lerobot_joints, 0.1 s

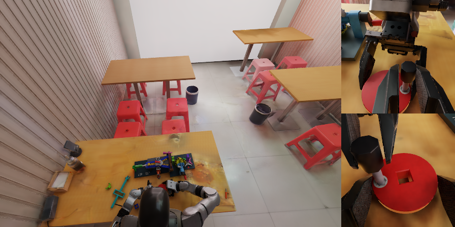R joints -47 -53 82 1 45 -16 24, 209 3 14, 8 91 -41, 100 -9 0, 66. L joints -3 37 -18 -19 -18 6 -58, 183 7 62, 11 -96 -26, -99 -11 0, 16. Camera -74 -67 1085, 67 -2 -74, -6 -100 -3
{"right_j1.pos": -46.8, "right_j2.pos": -53.5, "right_j3.pos": 81.5, "right_j4.pos": 1.3, "right_j5.pos": 45.1, "right_j6.pos": -16.2, "right_j7.pos": 23.5, "right_grip.pos": 80, "left_j1.pos": -3.4, "left_j2.pos": 37.4, "left_j3.pos": -18.5, "left_j4.pos": -18.8, "left_j5.pos": -17.7, "left_j6.pos": 6.3, "left_j7.pos": -57.6, "left_grip.pos": 19}

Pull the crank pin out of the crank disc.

{"right_j1.pos": -46.8, "right_j2.pos": -53.5, "right_j3.pos": 81.5, "right_j4.pos": 1.3, "right_j5.pos": 45.1, "right_j6.pos": -16.2, "right_j7.pos": 23.5, "right_grip.pos": 65, "left_j1.pos": -3.4, "left_j2.pos": 38.9, "left_j3.pos": -17.1, "left_j4.pos": -23.1, "left_j5.pos": -19.9, "left_j6.pos": 10.5, "left_j7.pos": -57.0, "left_grip.pos": 0}
